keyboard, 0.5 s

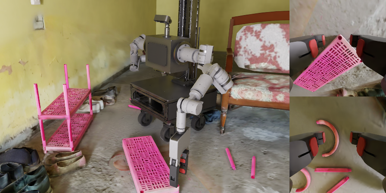R 289 939 2555, 26 96 6, 25 -1 -97, 106. L 191 918 1186, 1 100 1, -55 1 -84, 106. Camera 1042, 0 34 94, 100 0 0

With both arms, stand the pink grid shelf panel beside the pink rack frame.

R> a3 r2 w4 i1 e1 x1 L> d1
